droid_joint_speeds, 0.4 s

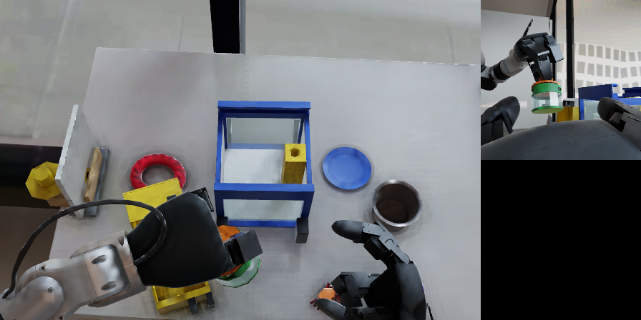R joints -3 -52 65 -2 60 -50 -23, 229 -96 132, 24 87 44, 96 -27 -1, 80, tips -22 36 129, -23 129 123, -50 42 51. L joints -21 53 -27 -34 53 -22 -4, 234 34 170, 50 -28 -82, -2 -95 31, 25, tips -6 59 121, -2 94 123, 41 35 57. Camera 6 4 773, 49 1 -87, 1 -100 -1

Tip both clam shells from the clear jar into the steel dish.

[0.00, 0.00, 0.00, 0.00, 0.00, 0.00, 0.00, 0.17, 0.000, 0.000, 0.000, 0.000, 0.000, 0.000, 0.000, 0.000, 0.000, -0.34, -0.31, -0.17, 0.55, 0.05, -0.45, 0.67, 1.00, 0.000, 0.000, 0.000, 0.000, 0.000, 0.000, 0.000, 0.000, 0.000]
